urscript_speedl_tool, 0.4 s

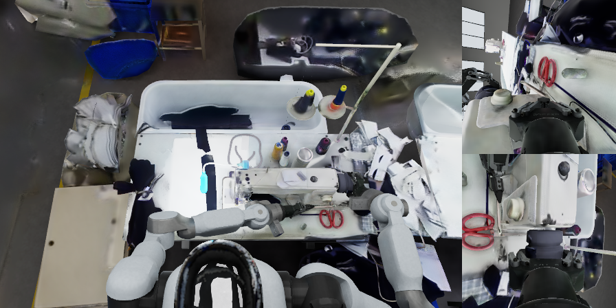R 458 1270 411, -10 80 59, 0 -59 81, 76. L 333 1364 330, 86 45 23, -41 89 -20, 0. Camera 1416, -1 92 39, 100 1 0

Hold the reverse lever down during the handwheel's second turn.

speedl(in_tool([0.000, -0.003, 0.000, -0.14, 0.00, -0.01]), a=5) # right
rq_move(75) # right
speedl(in_tool([0.000, 0.000, 0.000, 0.00, 0.00, 0.00]), a=5) # left
rq_move(255) # left
